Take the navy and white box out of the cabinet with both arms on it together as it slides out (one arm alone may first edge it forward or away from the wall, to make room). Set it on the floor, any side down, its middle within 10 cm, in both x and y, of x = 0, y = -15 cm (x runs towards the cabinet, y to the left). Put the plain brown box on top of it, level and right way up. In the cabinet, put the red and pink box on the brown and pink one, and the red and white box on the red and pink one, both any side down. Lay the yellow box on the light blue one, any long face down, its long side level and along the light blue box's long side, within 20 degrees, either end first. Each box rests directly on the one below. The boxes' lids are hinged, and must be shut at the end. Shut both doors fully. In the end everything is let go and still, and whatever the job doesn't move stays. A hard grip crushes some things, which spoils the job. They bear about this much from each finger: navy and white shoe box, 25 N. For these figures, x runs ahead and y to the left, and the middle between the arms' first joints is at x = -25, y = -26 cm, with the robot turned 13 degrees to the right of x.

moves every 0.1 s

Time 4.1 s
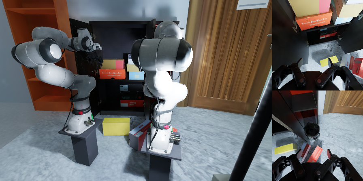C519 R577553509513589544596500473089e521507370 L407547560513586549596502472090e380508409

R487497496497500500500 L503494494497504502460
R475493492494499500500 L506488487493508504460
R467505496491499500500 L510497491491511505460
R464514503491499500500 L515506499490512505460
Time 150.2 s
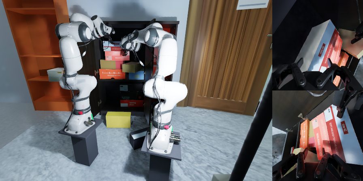C519 R464518618454554570509424565056e538488465 L433487638529553580544567440088e399479472

R488505476484506507500 L525494512490489489500
R490506474482508508500 L527494510488487488500
R497506474482512509500 L526496506487482488500
R505504475483515509500 L525496503488480489500
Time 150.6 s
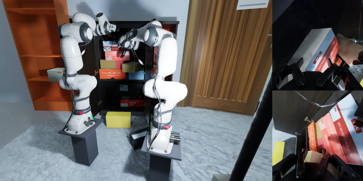C519 R460524610455564562518438577056e536487462 L442486637524559577558555440088e401479474

R517498482487518510500 L517498499489477492500
R526495486490521510500 L510500496490476493500
R534493489493523511500 L504504495492475494500
R537493490494524511500 L501507494493474494500
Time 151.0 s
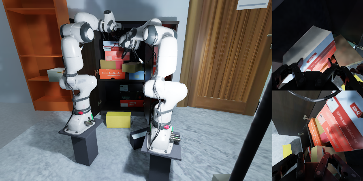C519 R466527605462568562537450578056e535484455 L448488633510565575574546450088e403480475

R537494489494525512500 L499514495495475493500
R536495488494525512500 L499518496497475493500
R535497487493525512500 L498524498499477492500
R533498486493525511500 L497531499501478491500
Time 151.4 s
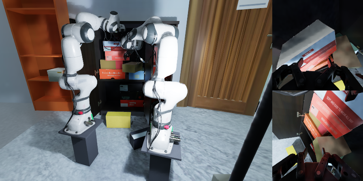C519 R476530600470571564559461571056e534482447 L449493630498567574586539468088e405480474

R532500485492525510500 L497539500502479489500
R531502484491524509500 L496543501503480489500
R530503483491524508500 L496544501505482488500
R529504483491524507500 L496545501506483487500
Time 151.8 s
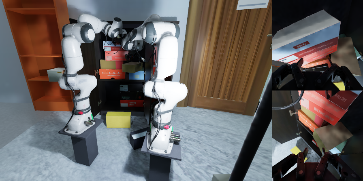C519 R483535594477576561577475559056e533481441 L451506630492567573595528485088e406480474

R528505482491524507500 L495546502507484487500
R526506481491523507500 L495546502507485487500
R520499488494517505500 L494533502506489490500
R520500486495517505500 L495532504506489490500
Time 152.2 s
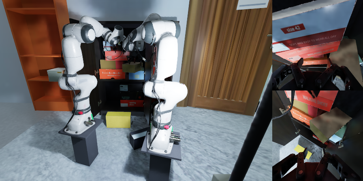C519 R490541587484581556589487544056e532480436 L452520630491565575599517498088e407480473

R520502483494518505500 L494532506507488489500
R521505477494519506500 L495533510507488488500
R520507473495518506500 L496535514506490488500
R517505471497514506500 L496528520505493490500
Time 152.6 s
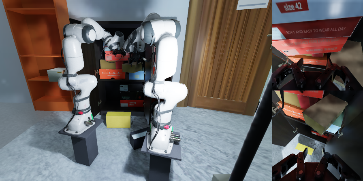C519 R495548580490585552595494530056e530480431 L450530631488562578599507509088e407480475

R513504469498511505500 L497521527504495492500
R508496478500507504500 L498511529502497494500
R503488488502505503500 L499504530501498495500
R498482498503503503500 L500497531501499496500
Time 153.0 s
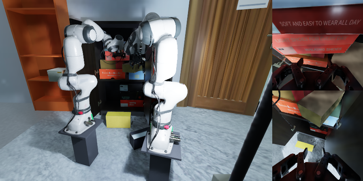C519 R499553572493587550597495523056e528480425 L449536636488561578599503512088e406480480

R495480503503501504500 L500493532502499496500
R493481506503501504500 L496493534504501497500
R493481507503500504500 L491494537506502497500
R493482507503500503500 L489495538507503497500
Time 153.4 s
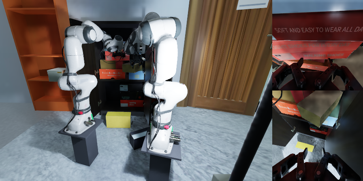C519 R499551572492586551598496522056e528480423 L447535642489559580599503511088e404481485

R493486506502500502500 L487496538507504497500
R494491504 L486497538507504497500
R497497503 L486496538508505497500
R499501502 L486496537508505497500
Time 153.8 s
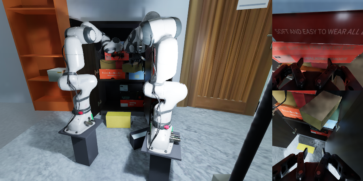C519 R498547573491584553598497522056e528480423 L444535649493553584600503507088e401482490

R500503501 L487496534507504496500
R500503501 L489496531505503496500
R500503501 L492496525504502497500
R500503501 L493495523504502497500
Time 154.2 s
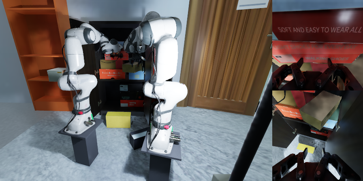C519 R498547573491585553598497522056e528480423 L441535654496550586600503503088e399483495

R500503501 L493495522504501497500
R500502501 L493495522504501497500
R500502502 L492496522504502497500
R500501502 L492496523504502496500
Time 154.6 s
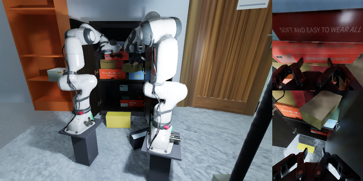C519 R498548573491585552598498522056e529480423 L440535656497548588600503502088e398484497

L492497522504502496500
L494497519503501496500
L495497517502500497500
L496496515502500497500
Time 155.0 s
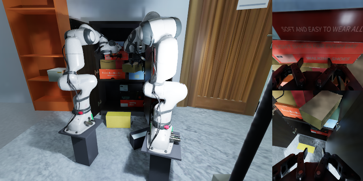C519 R498548573490585552598498522056e529480424 L439535658498547589600503500088e397484498

L497496513502500497500
L497496513502500497500
L497496513501500497500
L497497512501500497500
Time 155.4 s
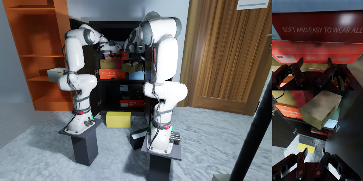C519 R498548573490585552598498522056e529480424 L439534660499546589600502501088e397485499

L498498509
L499499506
hold
hold
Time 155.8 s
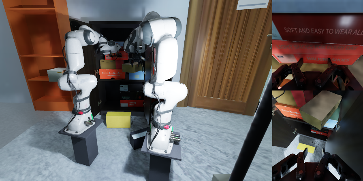C519 R498548573490585552598498522056e529480424 L438534662500545589600499500088e395486502

L501500497
L501500496
L501500496
L501500497
L501500497
L501500497
L501500497
L500500497
L500500497
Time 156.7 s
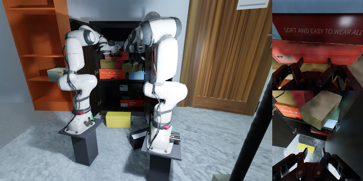C519 R498548574491585552598497522056e529480424 L438534662500545589600500500088e395486502

L499500497
L499500497
L498500497
R500496491499499501530 L500498482499499502460
R500492482498499502530 L502496468497499502460
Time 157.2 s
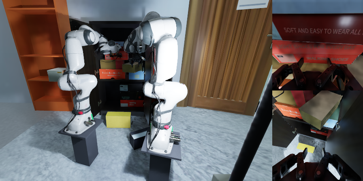C519 R498548573491585551598497522065e529480423 L439534661500545589600500500077e396485500

R500488474497498502528 L504494455496499503460
R500486476498498502515 L502494461496499503460
R496497471497496504500 L501501458494499505460
R492511468496495506500 L501510457492499506460
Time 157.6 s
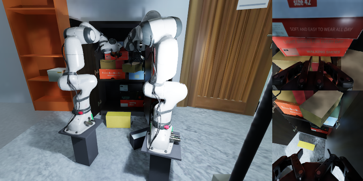C519 R498547569490587548597499523086e529480421 L442532650499548588600502500019e400482490

R491524464494494507500 L503518454490498507474
R494522470495496506500 L501516465492498506490
R495527471495496506500 L503517467491498506500
R494531472495496506500 L505518469490498506500
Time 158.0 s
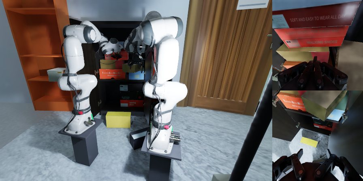C519 R496555563485590541596504526086e529480420 L443537640494555584600508501001e404480481

R492538470494495507500 L507522467488498507500
R493530475495496506500 L506517474490499505500
R492532477495496506500 L507518475490499505500
R491535480495496507500 L507519474490500505500
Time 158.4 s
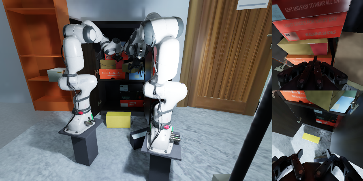C519 R495565557482592534595508528086e530480420 L445542632490561578599514502001e406480477

R489541479494495508500 L509523472489500505500
R491534484496496507500 L508519477491500503500
R492536485496496507500 L510520476490501503500
R492537484496496507500 L511522475489502503500
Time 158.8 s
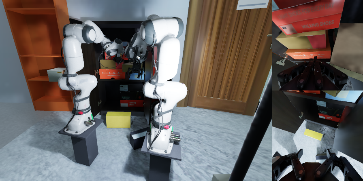C519 R493576552477594527594514531086e531480423 L447549626487567573598518501001e407480474

R491542481495496508500 L513527472488502503500
R493533485497497507500 L511521477490502503500
R494534484497498507500 L513523475490503502500
R495536482496498507500 L515526474489505502500
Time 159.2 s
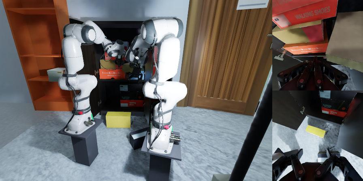C519 R492586548473594520592520533086e532480427 L450556620486572568598520498001e407480474

R495541478495498508500 L517531471487506502500
R496532482497498506500 L514524476490505501500
R498533481497498506500 L516526476489506501500
R498534479497499507500 L518530476489508500500
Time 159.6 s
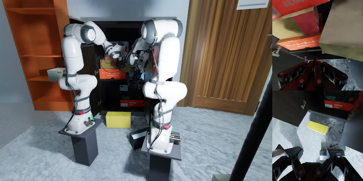C519 R491596542468594513591526534086e533480431 L453564614488578562597522492001e407480473

R499538475496499507500 L521535473488510500500
R500530480498499506500 L518529479490508499500
R502530479498500505500 L521531480490510498500
R502529477498500506500 L524534482489512497500
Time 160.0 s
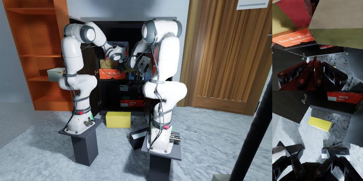C519 R491606536464593507589531534086e534480434 L456572607490582556596522484001e408480473

R504532473498500506500 L528540480488515496500
R504526478499500505500 L524533486490512496500
R506526478499500504500 L525535487491513496500
R507526477499500505500 L527537487490514496500
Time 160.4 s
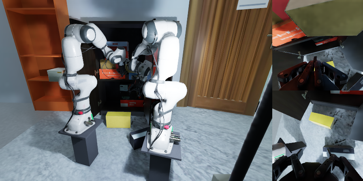C519 R492613530460592503587536534086e534480437 L461582601497586550594520472001e407480475

R508529475498500505500 L530542484489516495500
R508524479499501504500 L526534488491513495500
R509525480499501504500 L526535487491513495500
R509526479499501505500 L526537486491513496500
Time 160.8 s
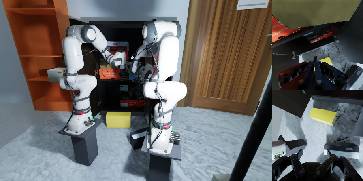C519 R494620524457590499585541533086e535480440 L466591597504590544590516460001e407481480

R511529477499501506500 L529541483489515496500
R510525481499502504500 L525533487491512496500
R513526481499502504500 L526535487491512495500
R514527482499502504500 L526537486491512495500
